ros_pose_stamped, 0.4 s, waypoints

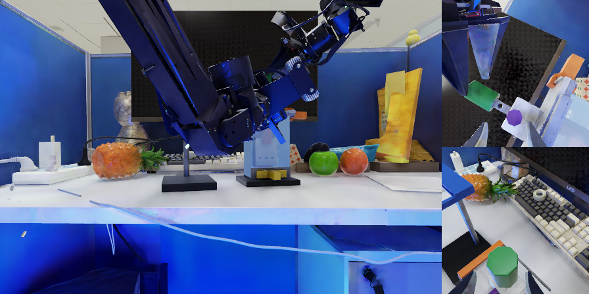R 560 -137 258, 52 73 -43, 81 -58 0, 37. L 504 -119 194, 84 -42 34, 9 -51 -86, 29. Camera -38 -13 99, 100 0 -2, 0 -100 -1
right_pose: {position: {x: 0.5603, y: -0.1375, z: 0.2582}, orientation: {x: -0.753, y: -0.387, z: -0.474, w: 0.244}}
right_gripper: {position: 0.0365}
left_pose: {position: {x: 0.5042, y: -0.1188, z: 0.1939}, orientation: {x: -0.398, y: 0.415, z: -0.771, w: 0.274}}
left_gripper: {position: 0.0286}

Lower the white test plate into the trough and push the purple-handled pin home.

right_pose: {position: {x: 0.5723, y: -0.1257, z: 0.2540}, orientation: {x: -0.747, y: -0.387, z: -0.482, w: 0.244}}
right_gripper: {position: 0.0369}
left_pose: {position: {x: 0.5180, y: -0.1263, z: 0.1952}, orientation: {x: -0.400, y: 0.420, z: -0.768, w: 0.271}}
left_gripper: {position: 0.0276}
